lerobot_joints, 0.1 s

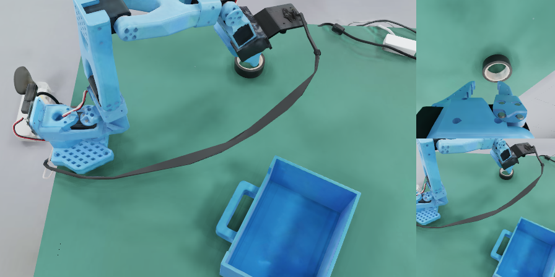R joints -29 7 12 48 91, 226 133 67, 32 19 -93, -48 88 1, 28. Camera 167 -305 583, 0 48 -88, 100 1 0
{"j1.pos": -29.4, "j2.pos": 7.3, "j3.pos": 11.7, "j4.pos": 48.1, "j5.pos": 90.7, "grip.pos": 24}

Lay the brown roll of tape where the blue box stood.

{"j1.pos": -29.1, "j2.pos": 4.6, "j3.pos": 10.3, "j4.pos": 50.3, "j5.pos": 90.5, "grip.pos": 25}
